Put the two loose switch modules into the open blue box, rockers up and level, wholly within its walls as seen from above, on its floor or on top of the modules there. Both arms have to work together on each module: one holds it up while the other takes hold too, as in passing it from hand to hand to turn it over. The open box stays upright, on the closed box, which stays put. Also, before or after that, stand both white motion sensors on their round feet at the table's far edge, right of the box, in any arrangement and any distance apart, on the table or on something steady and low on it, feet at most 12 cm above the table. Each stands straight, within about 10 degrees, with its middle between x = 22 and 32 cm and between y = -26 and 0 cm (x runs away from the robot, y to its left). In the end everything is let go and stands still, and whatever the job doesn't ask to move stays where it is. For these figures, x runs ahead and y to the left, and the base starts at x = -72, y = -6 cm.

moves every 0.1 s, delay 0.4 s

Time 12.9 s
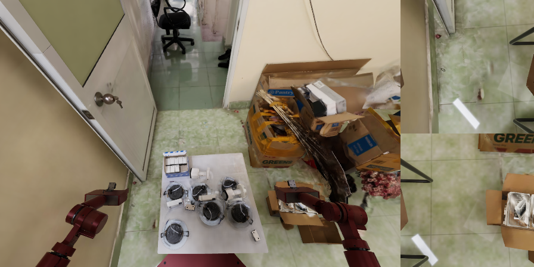C555 R600705313499586551600499503074e606635204 L397707311499586550600503498074e392634203 E500555

B505502501
hold
hold
hold
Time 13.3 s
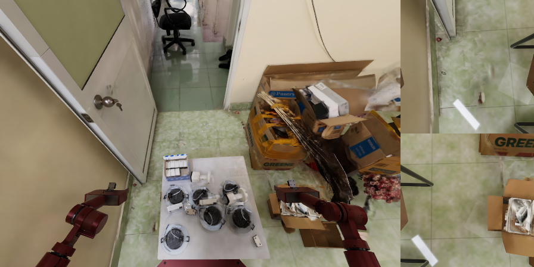C555 R602704312499586551600499503074e609633203 L399706309498586550600503499074e394633201 E500555

hold
R497500495 L505498500
R494499491500499500500 L511496501
R487499480500496500467 L523492502502501500500
R480498470500495500467 L533487504503502499500
R475498461499494500489 L542483506503502499500
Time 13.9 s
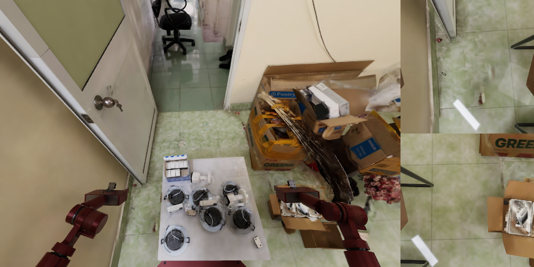C555 R602702314499585552600499503074e608632203 L400704311498587550600503499074e395631203 E500555

R471498455499493500500 L549481507504501499500
R470498453499493500500 L552481507504502499500
R470497453499493500500 L552481506503502499500
R469497452499493500500 L552480506504502499500e518499507
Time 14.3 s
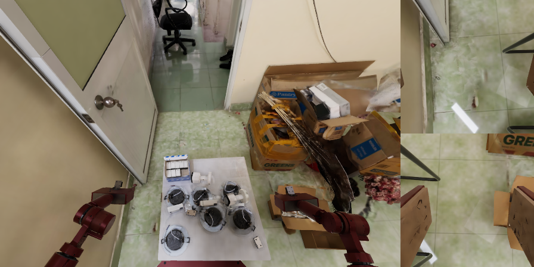C555 R594701302496586551600500509043e608630193 L413699313500585553600502497074e402632203 E500555

R470498453499493500500 L551479507504502499500e512499510
R469497452500492500500 L551479507504502500500
R470497453500492500500 L551480507504502500500
R475498460499494500500 L552480507504502499500e514497516
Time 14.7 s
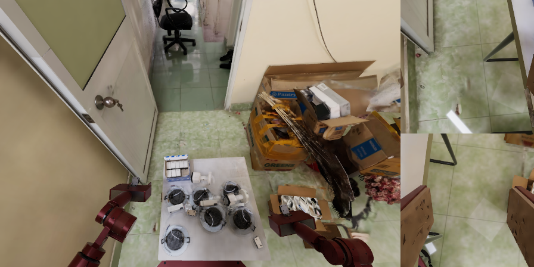C555 R581700281490586550598500520042e606625177 L436691315503581558600500494074e414631205 E500555

R478498466499495500500 L552479507504502499500e509498521
R486499477500497500500 L544483506503503500500
R492499487500498500500 L536485506503502500500
R496499494 L526489504
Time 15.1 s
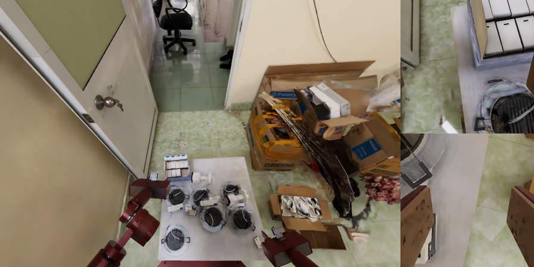C555 R569699262485587548595500530042e605618163 L459681319506577563600499492074e422630209 E500555

R499500498 L515494502e492500517
L507497501e487502515
hold
hold
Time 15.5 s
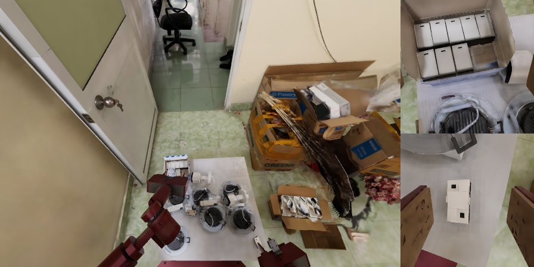C555 R565698256483587547594500534042e604614158 L474675321508575566599500488074e426629215 E500555

hold
R498504501 L501499499497499497500
R496509501500501500500 L502498498494497494500
R494516503500502500500 L504495495487494487500e496499518
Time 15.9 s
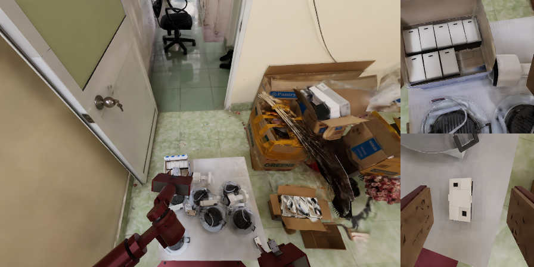C555 R564698255483587547594500534042e603614158 L476674321508575566599500489074e424629220 E500555

R492522503 L506492493480491481500e495498527
R494521504500501500500 L507490492475489478500
R497519505 L507488490472487475500
R498513504 L509487490472487474490e495494530
R499509503 L509486491472488474490e486495531
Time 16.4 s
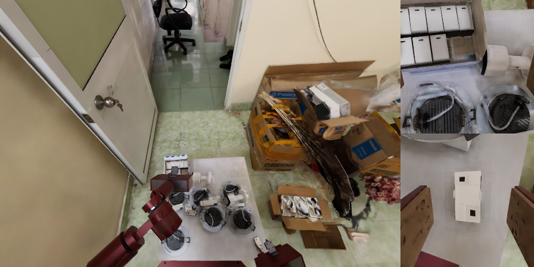C555 R562705255484587547594500533042e601616159 L477673319516584551598482499074e425628225 E500555

R500505502500501500467 L506486491472488474500
R500501501500501500467 L507486491472487474500
R500500500500500500490 L508486491472487474500e485498516
R500500500500500500489 L509485491471488474500e480500513
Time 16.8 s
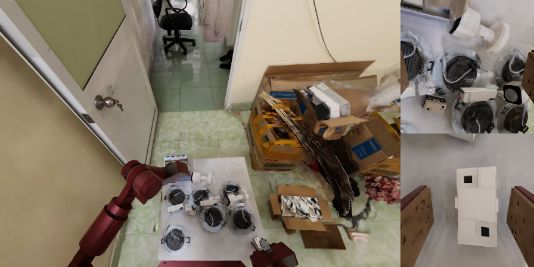C555 R561711257485587547595499532042e599618162 L481667314544588519582452532066e424626236 E500555

R500500500500500500489 L507485491472488474500
L506486492472487474500
R500494500 L507487492473488475500
R500488500 L506488493475489477500e490505494
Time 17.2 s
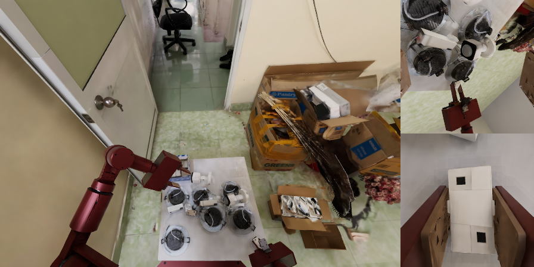C555 R561711257485587547595500532021e598618163 L484662310574567496551448568065e420625242 E500555

R498478501500500501490 L504491495482492484500e488504493
R496469503500501502490 L502494497488494489500
R486464511501502506490 L501497498494497495500
R477463517501503509490
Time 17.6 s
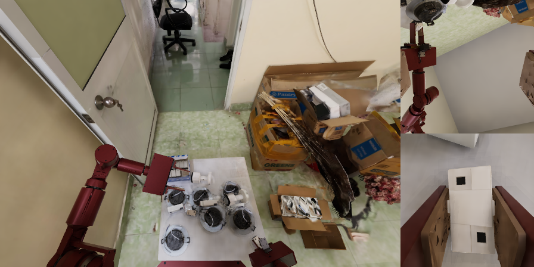C555 R561709258484586548595499532021e598618162 L487656307594532491520468593065e417626242 E500555

R468462525502505513490
R460461531502506516490 Le489500501
R457460534503506516490 Le487500501
R458462533503506516490
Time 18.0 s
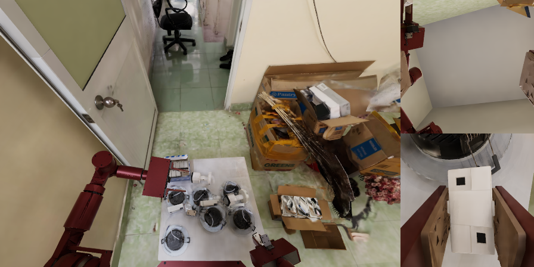C555 R555695261479585548595507530021e596617162 L487655305597523492513478597065e415627240 E500555

R458464534503506517490
R457467535503506517490
R458472534502506517490
R457473534502506517490 Le489500501
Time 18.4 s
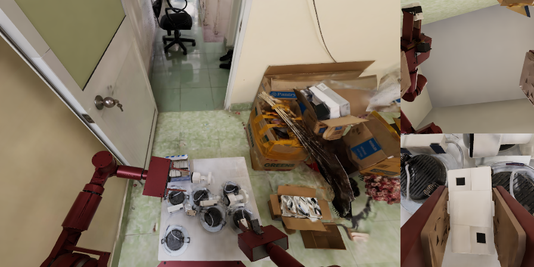C555 R535676277463575555593532520021e585621169 L487655305597522493512478597065e413627241 E500555

R457476534503507517490 Le488500502
R458478533503507516490
R463481530502505515490e493508526
R466484527502504514490e499509526
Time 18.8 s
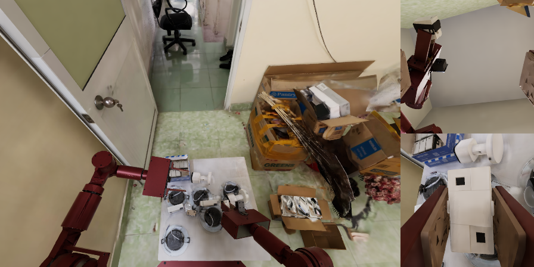C555 R517664292451562561583554513021e575623178 L487655305597522493512478597065e412627241 E500555

R478490519502503508490
R485493511501502505490
R493496505e504504507 Le492499502
R498499502e507504504 Le492499502
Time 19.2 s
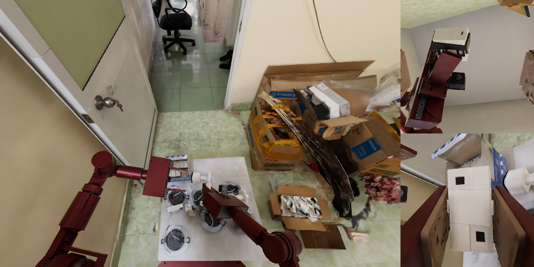C555 R503658303445550567572569509021e569625186 L487655305597522493512478597065e410627241 E500555

R501500501
hold
hold
L505501500
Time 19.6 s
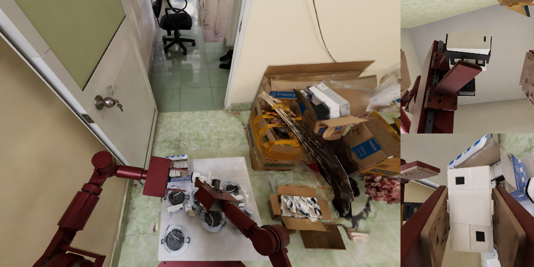C555 R499656306443546568568573507021e569626190 L487655305597522493512478597065e409627241 E500555

L510502501
L517503502500499500500
Re509504503 L523504502
Re511505504 L523504500
L519503499
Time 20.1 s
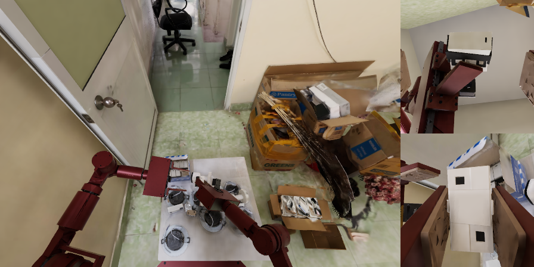C555 R499656306443546568568573508021e570626191 L489655305597522493512478597065e409627241 E500555

L513503500e497499502
L508501500e492499503
L502501500500499500463
Re508503503 L500500500500499500463
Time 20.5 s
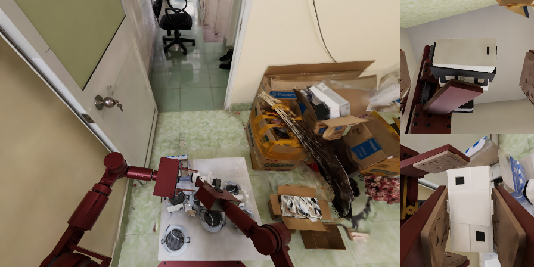C555 R499656306443547568569572508021e571627191 L498657306597522494511478597065e413627242 E500555

Re507503503 L500500500500500500487
L500500500500500500487
L500500500500500500487
hold
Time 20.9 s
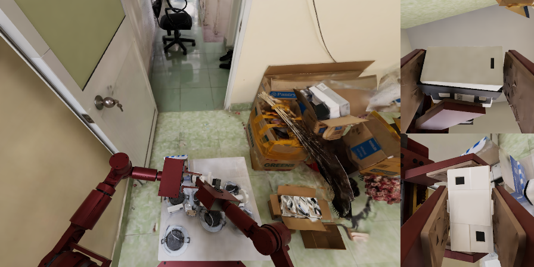C555 R499656306443547568569572508021e572627192 L500657306597522494511478597042e413626242 E500555

hold
R500500500500500500520
R500500500501500500520
R500500500500500500506
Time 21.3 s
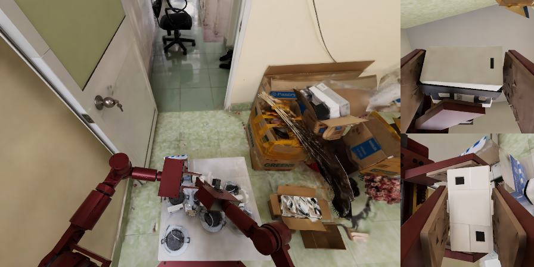C555 R499656306443547568569572508021e573628192 L500657306597522494511478597042e412626242 E500555

hold
hold
hold
hold
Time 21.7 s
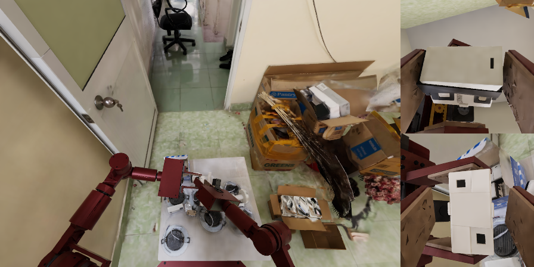C555 R499656306443546568569572508041e573628192 L500657306597522494511478597042e412626242 E500555

hold
R501499498
R503498496
R507495490 L496500500
R512492485501499499500 L493499500
R511499482502493496500e528506496 L489499502503501503490
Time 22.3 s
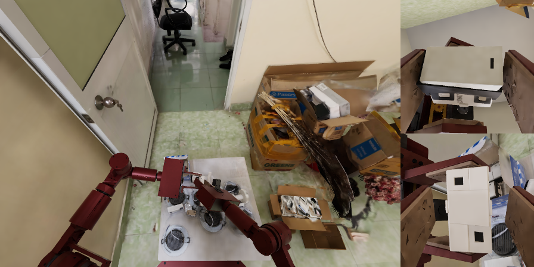C555 R499655306443546568569572508041e574628192 L500657306597522494511478597042e412626242 E500555

R507506480503488493500e537510506 L486501502505502505490e482499502
R500518484505481487500 L485506504511503512490e480499503
R493529488507475483500 L484510506517504519490
R490535491508472482500 L483513506522506525490
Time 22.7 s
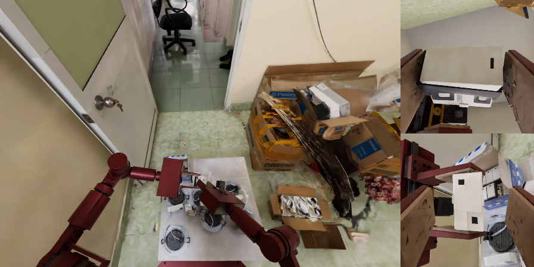C555 R503653300442546567570571512041e580629191 L497657306597523494511477597042e410626243 E500555

R489537491508470481500 L483515507525507528490
R488536492508470481500 L483514509526507528490
R488536493508470481500 L483515509526507529490
R489537493508470481500 L483514509525507529490
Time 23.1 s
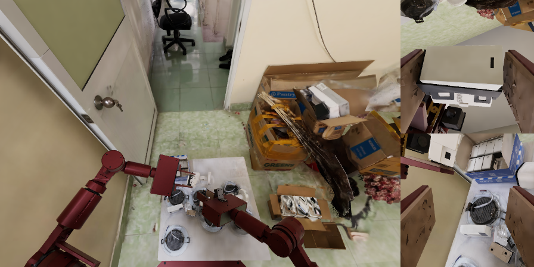C555 R500664294433555549574551544041e594633204 L491660308587550496527460588042e404626244 E500555

R488535494509470482500 L483514508526507529490
R487534492508471482500 L482514508526507528490
R488534492507472482500 L482514508525508529490
R491526495506478487500 L483513509525508529490
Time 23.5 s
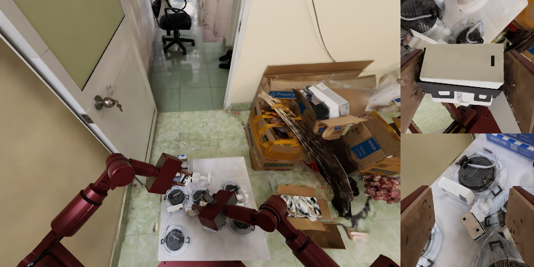C555 R496682290434571525555523580041e599633226 L483667312558580515556448564042e401625244 E500555

R493518496504484491500e472496504 L483512510526507528490
R495510497502491494500e477501492 L484512508526507528490e508505486
R497503499 L485512507525508529490e509504487
R498501499 L486516510522506525490
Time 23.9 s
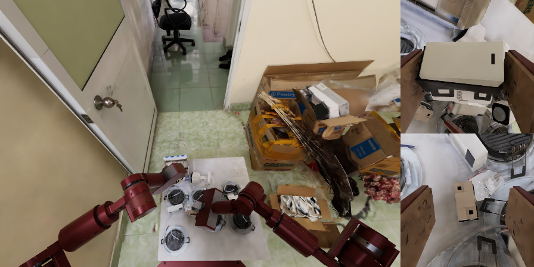C555 R492696287447584509522503598041e592629241 L476672316524587544583458537042e403626241 E500555

L488518512520506522490
L491519514513504514490
Re496502492 L494520514507502508490
Re495502491 L497514510503501504490
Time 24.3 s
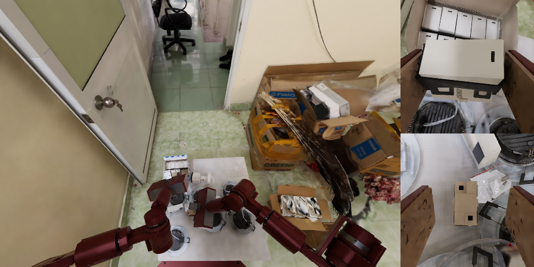C555 R490698287451587507514500599041e586628242 L469678320497569572598487517042e406627238 E500555

L499507507
L500503503
hold
hold
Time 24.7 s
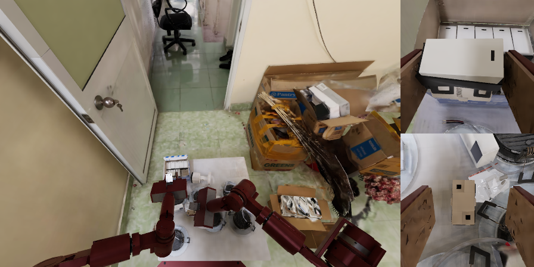C555 R490698287451587507514500599041e585629241 L465687325489558581599501513042e409626239 E500555

hold
hold
hold
hold
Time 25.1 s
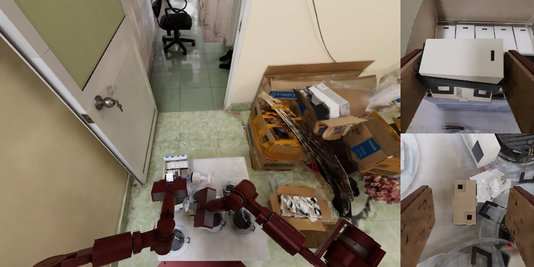C555 R490698287451587507514500599041e585629240 L466688326490558581599500512042e409626239 E500555

R500504499 L500501504
R499508498 L500502507
R497515498 L500503515
R495521498 L500505522499500499490
R494520499500499500500 L500505523
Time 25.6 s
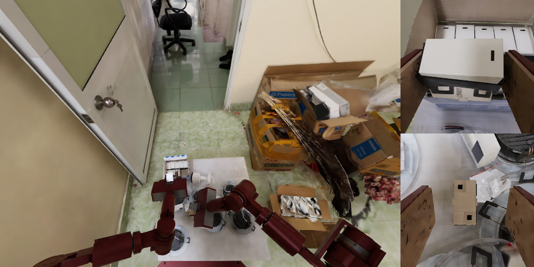C555 R491699287451587507514500599041e584629240 L466688326490558581599500512042e410626240 E500555

R495518500 L500504522
R496513500e490499496 L500505514
R497509500e492500495 L500507507499500500490
R498504500500500500469 L501507503
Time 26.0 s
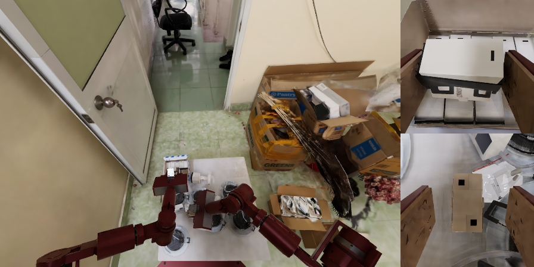C555 R489708285451587506513500599041e581628239 L466690335491558581599499512042e413624244 E500555

R499501500500500500469 L501506501
R500500500500500500489 L500504500
R500500500500500500489
R500500500500500500489 L500501500500500500514
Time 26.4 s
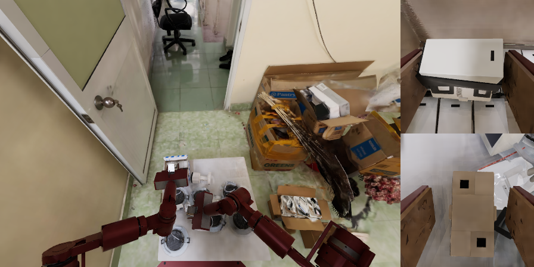C555 R488711286451587506513500599021e578628238 L466692338491559580599499512042e415623246 E500555

L500500500500500500511
hold
hold
hold
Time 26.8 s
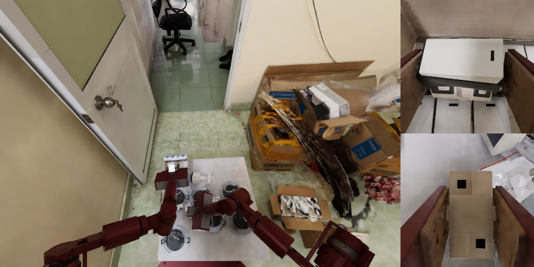C555 R488711286451587506513500599021e578628238 L466694338491559580599499512050e416623246 E500555

hold
R500495500
R500491500
R501482501500501501490 L501497496
R501474501 L501494493
R500471503497504506490 L502486486
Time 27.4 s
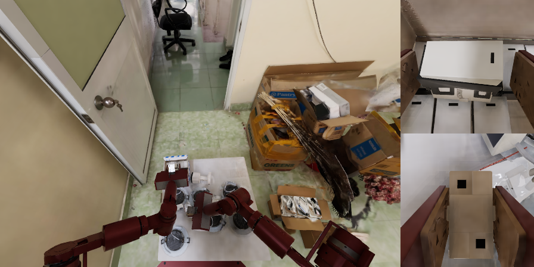C555 R487710286451587506512499599021e578628238 L466694338491559580599499512053e415623246 E500555

R501471505494508512490 L502481480
R503473509491512518490 L502479476499499499500
R503473512488515522490 L502477474499499498500
R503473513487517524490e509506477 L504478474496496490500
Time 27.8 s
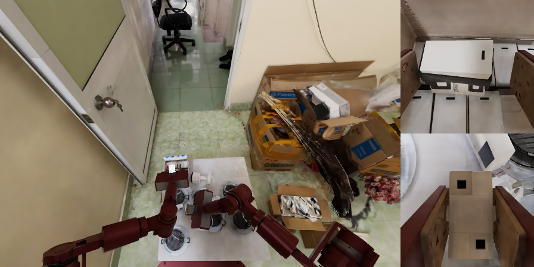C555 R487700287447585507515502599021e582629237 L467690335491559580599499511053e414624244 E500555

R503472514486518526490e504505474 L505481475492494484500
R503473513486517526490 L506485478488491477511e487504489
R504473513487517525490 L507486480485488470511
R504472513486518525490 L508486481483487467500
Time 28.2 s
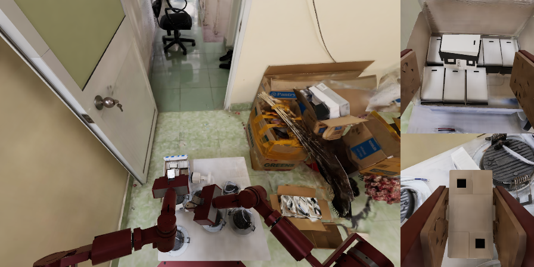C555 R487687291425565507531525592021e587631231 L469680324493561579599493514053e408626239 E500555

R504472514485518526490 L509487481483487466500
R503474514487517525490 L509487481483487467500
R503474513488516523490 L509486480483487466500
R502479509490512519490 L509485480483487465500e495506467
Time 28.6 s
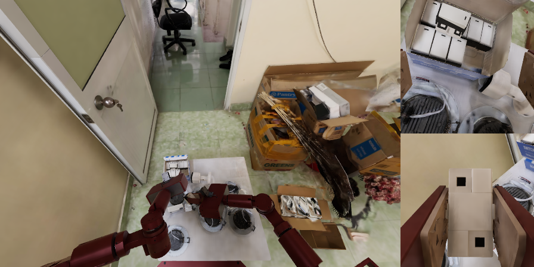C555 R489673298407531522537560571021e585632220 L472673314514578561580455539064e402628232 E500555

R501486507493509513490 L509486481483487466500e498505465
R500492504496505507490 L509486481482486466500
R500497501499501503490 L509485480482487466500
L507486483485488470500
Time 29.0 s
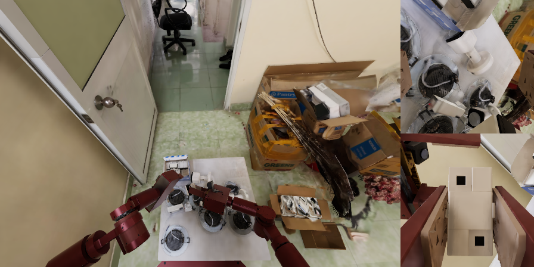C555 R490663303408506538527581553021e579632213 L476666306544576547540436566064e398630221 E500555

L507489485487490474500
L505493489491493482500
L502496494495496490500
L501498497498499495500
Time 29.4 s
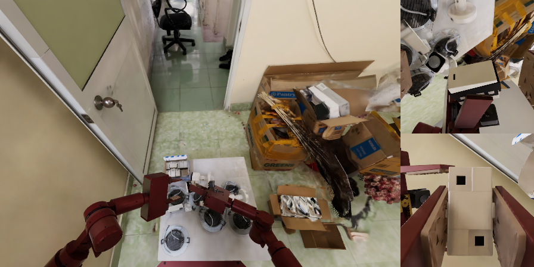C555 R490662303409503541525583550021e577631211 L480661299567562541500444583064e397631209 E500555

Le504500497
Le506501498
hold
hold
